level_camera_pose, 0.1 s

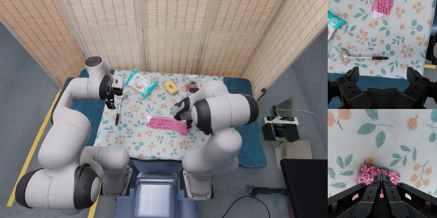R 169 1163 474, -1 97 -26, -5 -26 -96, 1. L -275 890 518, 3 100 2, -2 2 -100, 85. Camera 1205, 0 89 46, 100 0 0
R542791369499597474495474404001 L431723379503600502498502400085

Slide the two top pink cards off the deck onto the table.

R542795368499596473495473404000
